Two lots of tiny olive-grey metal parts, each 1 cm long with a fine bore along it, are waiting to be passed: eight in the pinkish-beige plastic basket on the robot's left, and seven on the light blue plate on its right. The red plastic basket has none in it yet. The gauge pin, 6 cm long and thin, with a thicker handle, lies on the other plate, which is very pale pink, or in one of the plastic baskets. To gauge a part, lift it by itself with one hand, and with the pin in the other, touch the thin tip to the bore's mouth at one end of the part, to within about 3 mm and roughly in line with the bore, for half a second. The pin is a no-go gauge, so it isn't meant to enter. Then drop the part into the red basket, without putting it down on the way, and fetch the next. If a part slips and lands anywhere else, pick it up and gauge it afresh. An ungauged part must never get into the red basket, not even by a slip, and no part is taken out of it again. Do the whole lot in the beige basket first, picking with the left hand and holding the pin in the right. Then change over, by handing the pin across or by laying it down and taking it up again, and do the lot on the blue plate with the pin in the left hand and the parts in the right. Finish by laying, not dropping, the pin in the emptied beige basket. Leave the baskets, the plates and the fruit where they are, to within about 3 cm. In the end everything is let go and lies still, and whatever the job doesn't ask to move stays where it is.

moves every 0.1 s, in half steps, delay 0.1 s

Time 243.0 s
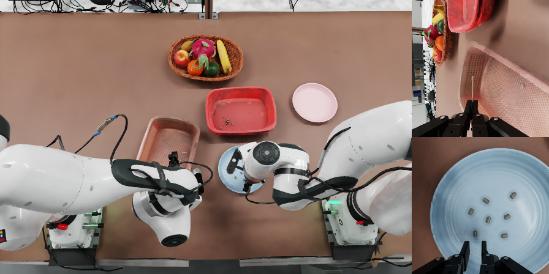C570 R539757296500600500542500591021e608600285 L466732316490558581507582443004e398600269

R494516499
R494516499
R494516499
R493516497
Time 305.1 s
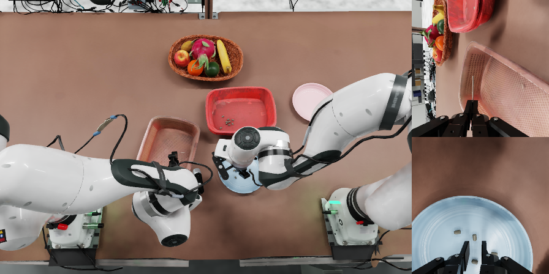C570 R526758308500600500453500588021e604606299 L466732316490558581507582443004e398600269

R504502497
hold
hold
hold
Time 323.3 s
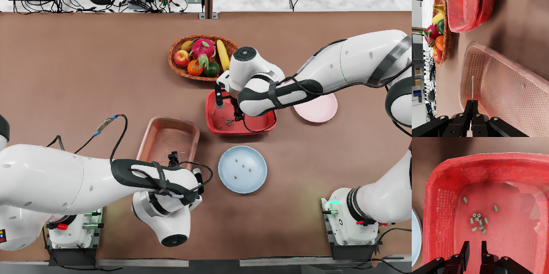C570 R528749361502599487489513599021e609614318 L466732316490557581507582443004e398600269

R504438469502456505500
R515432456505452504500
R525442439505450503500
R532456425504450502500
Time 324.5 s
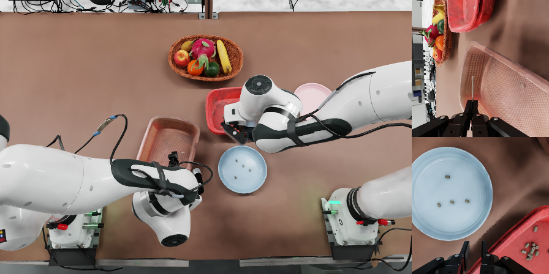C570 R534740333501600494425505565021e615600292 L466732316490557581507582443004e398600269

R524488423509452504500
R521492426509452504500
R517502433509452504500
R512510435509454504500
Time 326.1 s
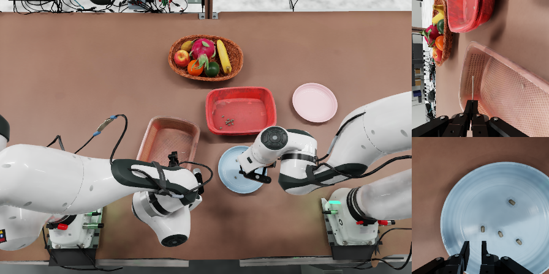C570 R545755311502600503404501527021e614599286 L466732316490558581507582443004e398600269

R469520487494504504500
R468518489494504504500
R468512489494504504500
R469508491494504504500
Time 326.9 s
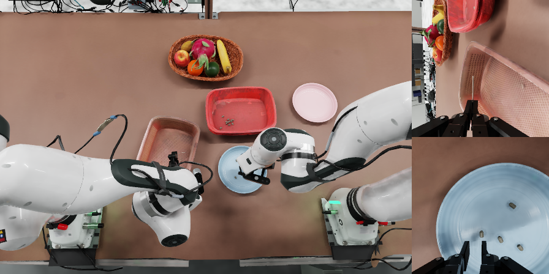C570 R544757310500600502404500527021e613601292 L466732316490558581507582443004e398600269

R484504497
R492504498
hold
hold
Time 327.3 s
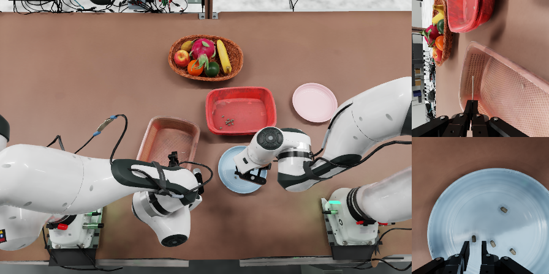C570 R541758309499600500404499528021e612602294 L466732316490558581507582443004e398600269

R506498501
R505496503
R505496503
R505496503
R505496503
R504496502
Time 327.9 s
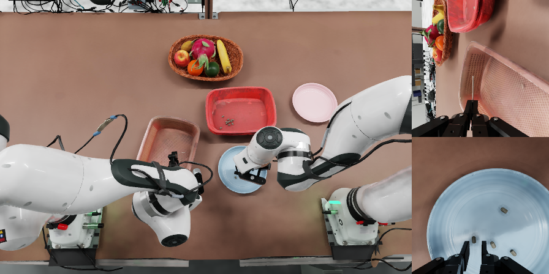C570 R541758309500600499404500529021e611602295 L466732316490558581507582443004e398600269

R504496502
R504496502
R504496502
R501496503
R503496504
R504496502
R502496501
hold
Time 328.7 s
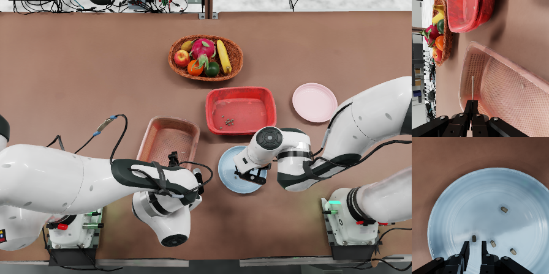C570 R541758309500600500404500528021e612602294 L466732316490558581507582443004e398600269

hold
R503502499
R504502497
hold
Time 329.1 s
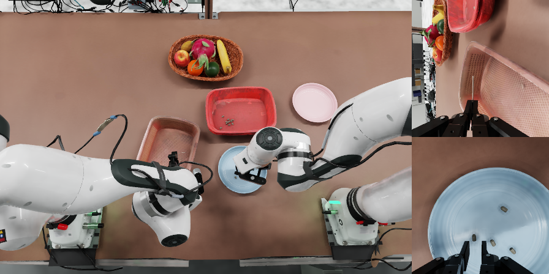C570 R541758309500600500404500528021e612602294 L466732316490558581507582443004e398600269

hold
hold
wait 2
R502506501500506500500
R504512502500510500500
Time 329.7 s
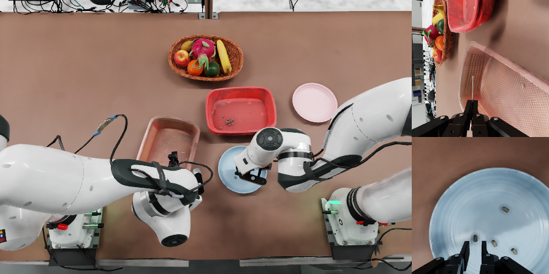C570 R541758309500600500404500528021e612602294 L466732316490558581507582443004e398600269

R504518500500512500500
R502520501499506502500
R497524496
R494522495
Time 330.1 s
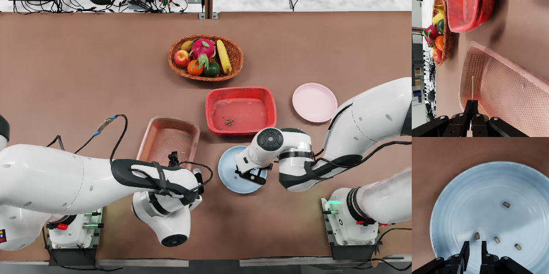C570 R543759310501600502406501534021e612602294 L466732316490558581507582443004e398600269

R491524491
R490522488495498502500
R488522488495498502500
R488522488494498504500
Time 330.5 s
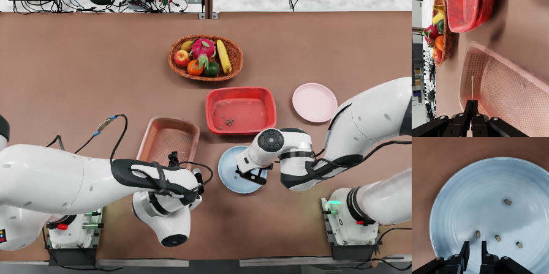C570 R543759311501600503406500534021e611602294 L466732316490558581507582443004e398600269

R487522489494498504500
R487522489492498503500
R488522488492498503500
R488520488493500501500
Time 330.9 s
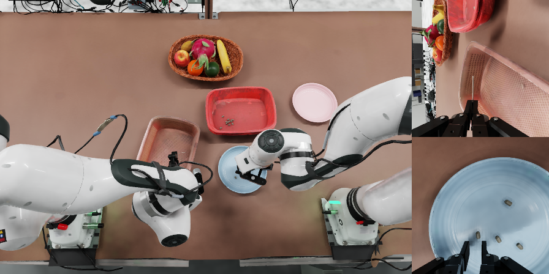C570 R543760310501600503406500534021e611602295 L466732316490558581507582443004e398600269

R488514492
R490506497
R490500502
R496498503
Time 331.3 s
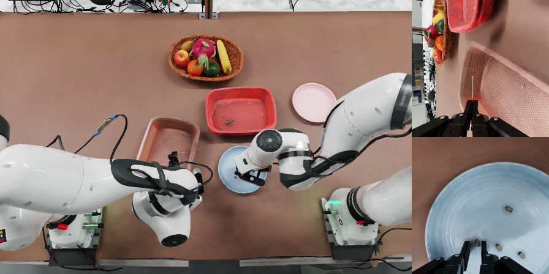C570 R543762309501600500406501534021e609604298 L466732316490558581507582443004e398600269

R496498503
hold
hold
hold
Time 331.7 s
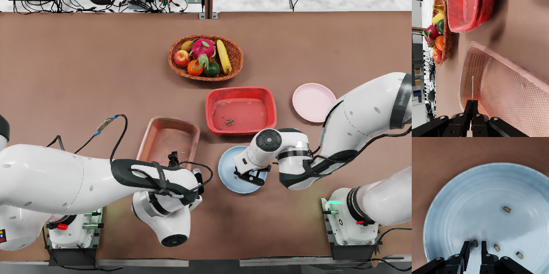C570 R542762309500600499406500534021e609604299 L466732316490558581507582443004e398600269

R504498502
R504498502
R504498502
R504498502
R504498502
R504498502
R504498502
R504498502
R504498502
R504498502
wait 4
R504498502502500501479
R504498502502500501479
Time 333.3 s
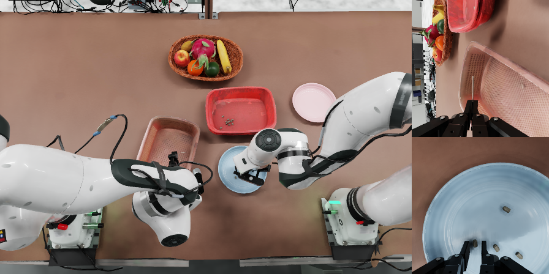C570 R542762309500600499406500534021e609604299 L466732316490558581507582443004e398600269

R504498502502500501480
R502498501502500501495
R502498501502500501495
R502498501500500500495
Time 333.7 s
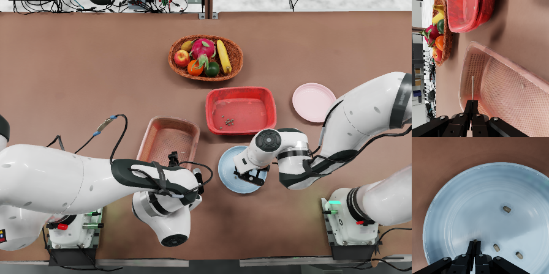C570 R542762309500600500406500534005e609604299 L466732316490558581507582443004e398600269

hold
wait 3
R498468499497508501495
R496438500494514499495
R480422504489526499495
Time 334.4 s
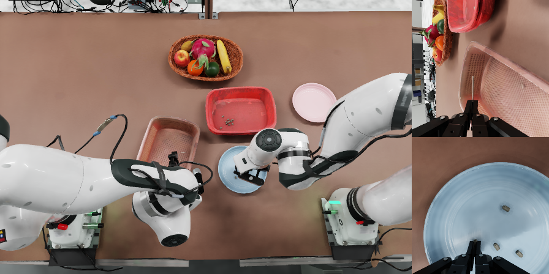C570 R541761309500600498407501537005e610603297 L466732316490558581507582443004e398600269

R471420515488534497495
R450432520489538495495
R429442519485538495495
R408450515479540497495
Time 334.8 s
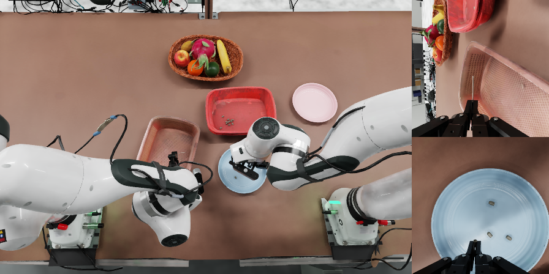C570 R539750310502600495415505552005e614599288 L466732316490558581507582443004e398600269

R395458509475544497495
R387466503470546497495
R383472499468548498495
R383478499467548495495
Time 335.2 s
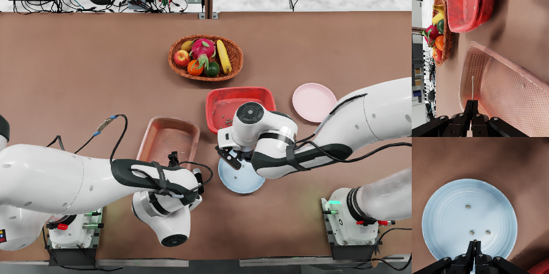C570 R528742314504600491427509568005e612601291 L466732316490558581507582443004e398600269

R385480499465548494495
R386480502466548492495
R385480504467548491495
R386478505468548489495
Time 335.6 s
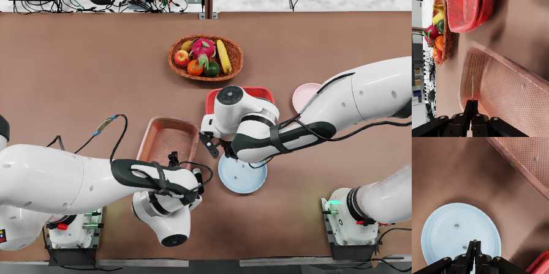C570 R515736316504598482446518582005e608605301 L466732316490558581507582443004e398600269

R386478505469548487495
R387480508469548487495
R392482507469546485495
R415494505472536489495
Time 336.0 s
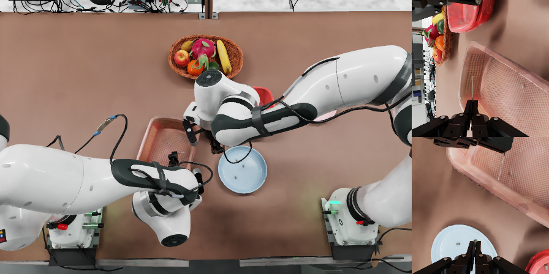C570 R502730318505596473467528590005e602611308 L466732316490558581507582443004e398600269

R422502504474530490495
R430510502478526491495
R435512502478524491495
R440512500479522492495
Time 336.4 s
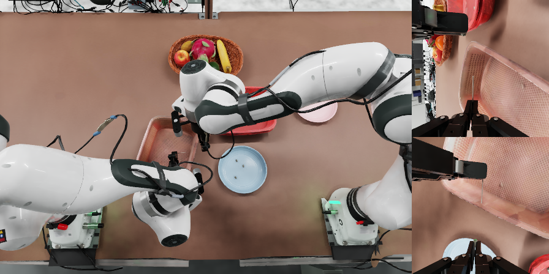C570 R493727319506594466482534592005e596617313 L466732316490558581507582443004e398600269

R453516500482516496495
R461522499484512497495
R467526495485508499495
R468528493487506500495
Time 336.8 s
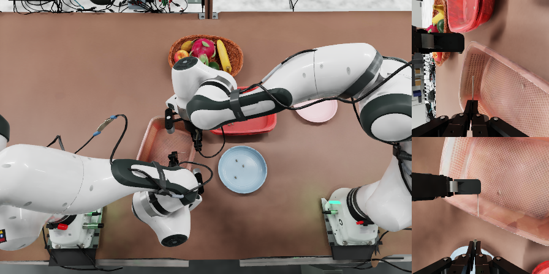C570 R488727319505593463488537592005e593621314 L466732316490558581507582443004e398600269

R468530493487506498495
R468532493487506498495
R469532496487504498495
R474530498487504498495
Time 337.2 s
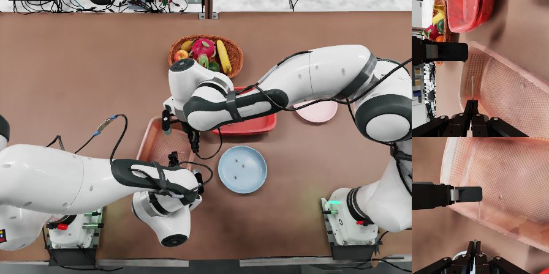C570 R486728317505593463488538592005e591623315 L466732316490558581507582443004e398600269

R479528501489504499495
R484526506489504499495
R488526505490506497495
R488524505490504497495
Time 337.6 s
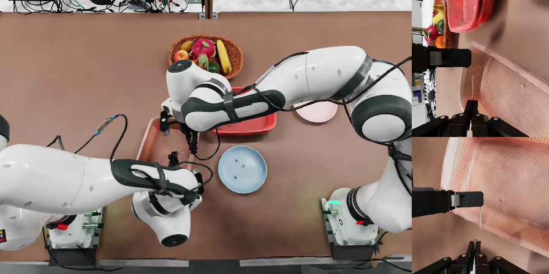C570 R485728316505592462488538592005e590624315 L466732316490558581507582443004e398600269

R488524505490504497495
R488524503489504499495
R489520499491504500495
R493514497494502499495
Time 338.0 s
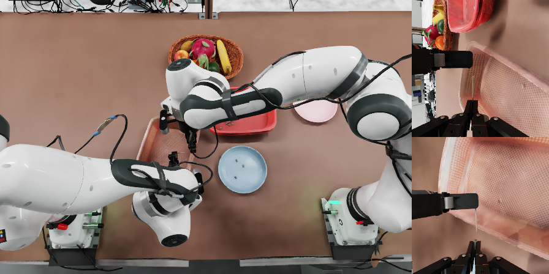C570 R484730318505591460489540591005e588626317 L466732316490558581507582443004e398600269

R498504495
R500496496
R502490496
R504492497
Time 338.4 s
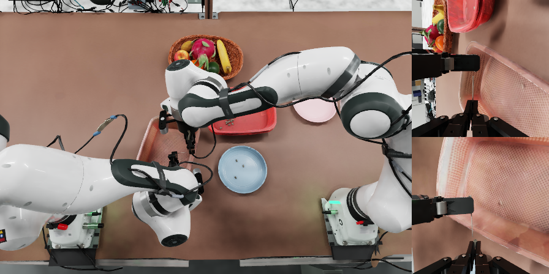C570 R482732317505590457490543590005e587629318 L466732316490558581507582443004e398600269

R506494501
R508496502
R508496502
R508496502
R508496502
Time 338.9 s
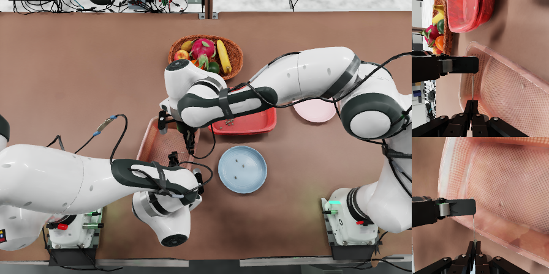C570 R482732317505590457490543590005e587629318 L466732316490558581507582443004e398600269

R508498502
R507502499
R507504499
R504504500
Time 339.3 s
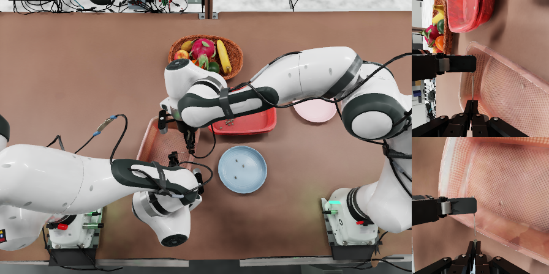C570 R483731317505591458490542590005e587628317 L466732316490558581507582443004e398600269

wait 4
R496498500
R494498499
R492498498
R492498498
R490500497
R487500498
R487500498
R486500497
R486500497
R486500497
R486500497
R486500497
R486500497
R486500497
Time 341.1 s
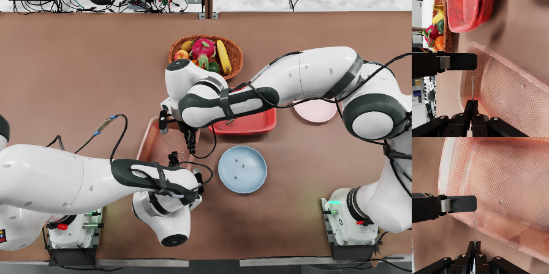C570 R483731317506591458490542590005e587628317 L466732316490558581507582443004e398600269

R489502499
R491504500
R495506502
R496508503
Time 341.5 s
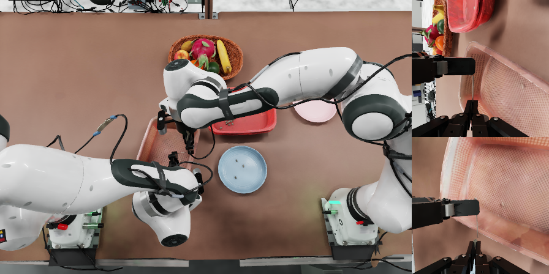C570 R482730317505591458490542590005e587628317 L466732316490558581507582443004e398600269

R499508502
R501504503
hold
hold
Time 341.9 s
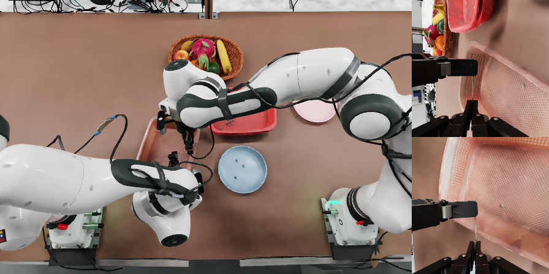C570 R481731317505590457490543590005e587629317 L466732316490558581507582443004e398600269

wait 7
R499500502
R497500501
hold
hold
R496502500
R496502500
R496502500
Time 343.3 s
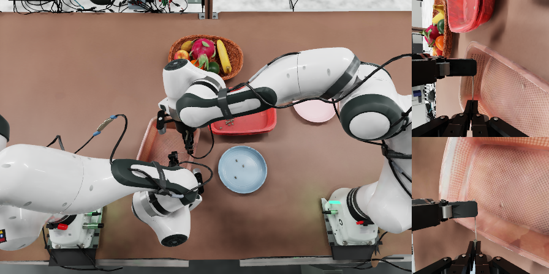C570 R481731317505590458490543590005e586629317 L466732316490558581507582443004e398600269

R496502500
R496502500
R496502500
hold
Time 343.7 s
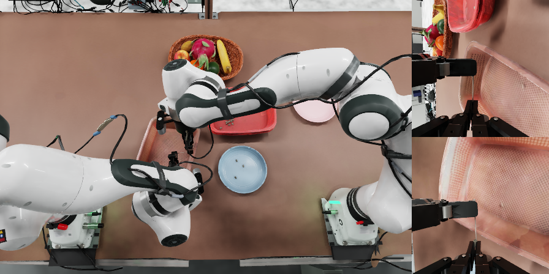C570 R481731317506591458490542590005e586629318 L466732316490557581507582443004e398600269

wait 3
R513500502
R528500502
R552502512
R574502521
R590504539
R598500550 L496502503
R598498554 L494504504
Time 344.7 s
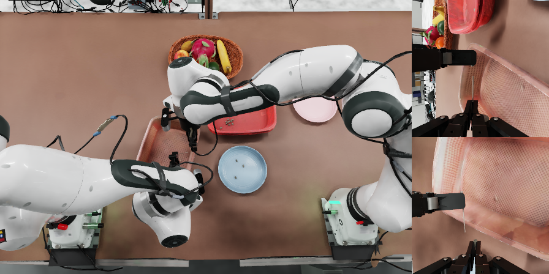C570 R486733321506591458492542590005e589628319 L467731316491558581507582443004e398600269

R596498553 L494504504
R594500550 L494504504
R590500548 L494504504
R590502548502498505495 L494504504
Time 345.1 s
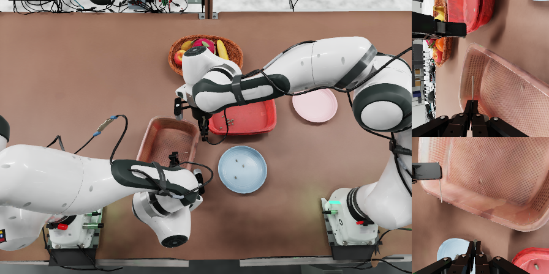C570 R496733332506591458492542590005e595625321 L467731316491558581507582443004e398600269

R589502550506498505495 L495504502
R591502551511496505495 L495502502
R593500552514496503495
R595500553519496502495
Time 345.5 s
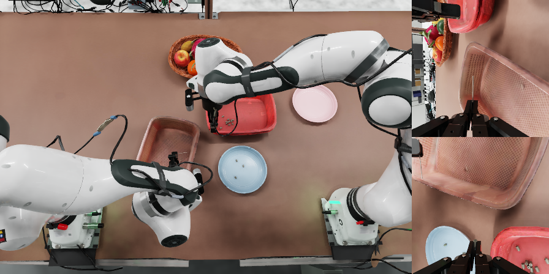C570 R504735341504592460492540591005e600623322 L466732316490558581507582443004e398600269

R596502553521496503495
R598510554523494502495
R601518553523494502495
R596532549524494501495
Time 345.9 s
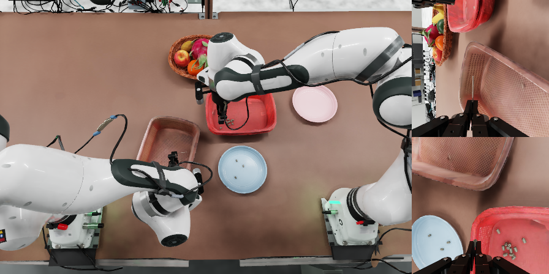C570 R512736351502595468492532594005e604619320 L466732316490558581507582443004e398600269

R592544545522494500495
R584554534522494500495
R575560528520494501495
R566554519517496502495
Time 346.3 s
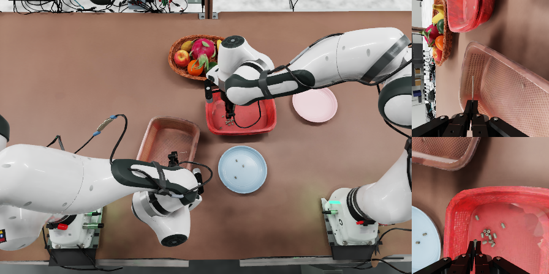C570 R519743359501598479491521597005e606617319 L466732316490558581507582443004e398600269

R561546512513496500495
R549528504509496500495
R541514498507498499495
R534504494504498500516
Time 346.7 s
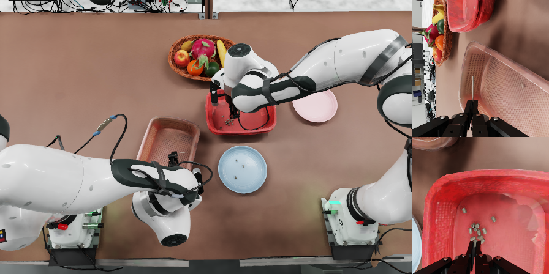C570 R523749362501599484490516598005e607617320 L466732316490558581507582443004e398600269

R532502493503498499516
R534500494504498497516
R534500494504498497505
R532500493
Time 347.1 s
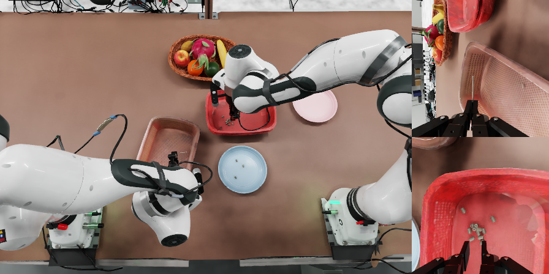C570 R524750362501599485489515598021e607617320 L466732316490558581507582443004e398600269

R529498492
R521498493
R513498495
R505500498
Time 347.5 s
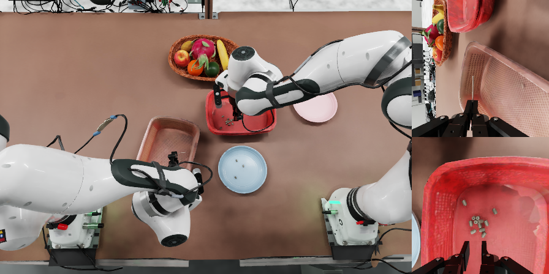C570 R527750361502599487490514599021e608615318 L466732316490558581507582443004e398600269

hold
R495502502
R494470486500514500500
R493438468503530499500
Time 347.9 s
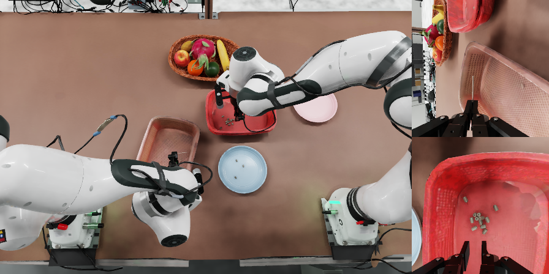C570 R528749361502599487489513599021e608614317 L466732316490558581507582443004e398600269

R494432444505542498500
R499434420504548495500
R505460402504546495500
R504484395504544495500
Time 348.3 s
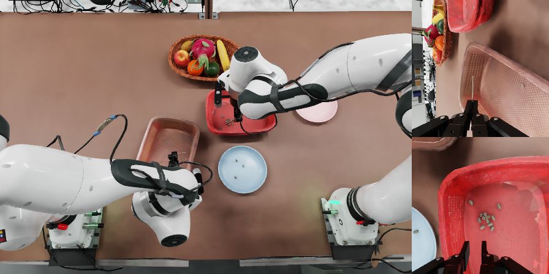C570 R527742356501599490505510599021e610609310 L466732316490558581507582443004e398600269

R502502394504544497500
R499510397503544499500
R496512398503542499500
R496510403503542499500
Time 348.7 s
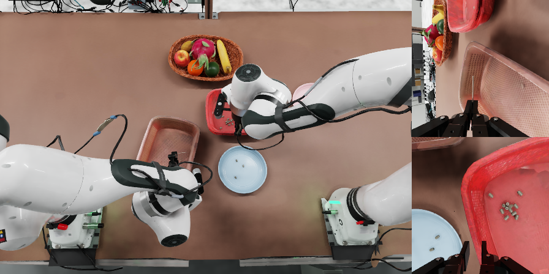C570 R528743342502600493524507597021e610605302 L466732316490558581507582443004e398600269

R494508402504542500500
R494506402504542500500
R494504402504542502500
R494504402504542502500
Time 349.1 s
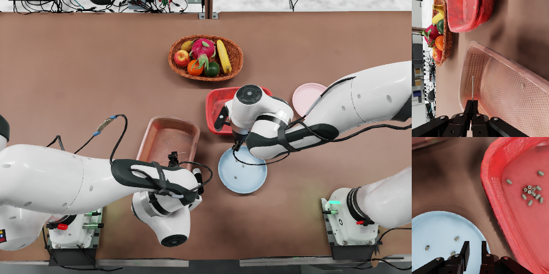C570 R528746328502600495541504591021e609603296 L466732316490558581507582443004e398600269

R494504403504542502500
R495504404504540502500
R495508404504540502500
R495512411504538502500
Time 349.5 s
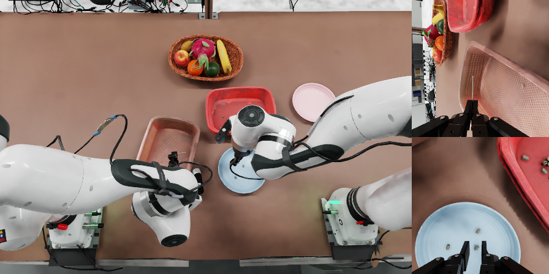C570 R529749315501600497556502583021e609602291 L466732316490558581507582443004e398600269

R492508434504530502500
R492512447504526502500
R491514458504522500500
R491518464504520500500
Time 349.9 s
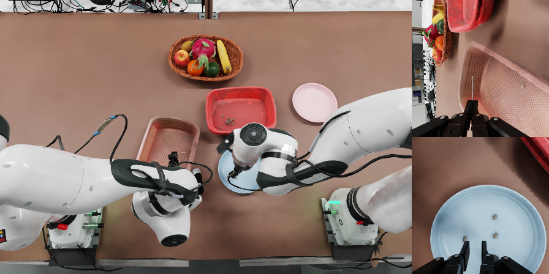C570 R529751305500600499567501574021e608601288 L466732316490558581507582443004e398600269

R490518466502516501500
R488516474502512501500
R487518480499508502500
R486520484499508502500
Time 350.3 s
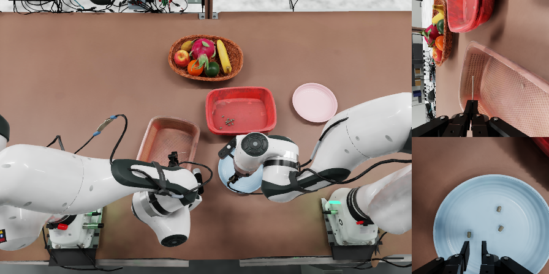C570 R530753301500600501571499571021e607601287 L466732316490558581507582443004e398600269

R486524484497506501500
R484526483498506499500
R483528481496506498500
R481528480497506501500
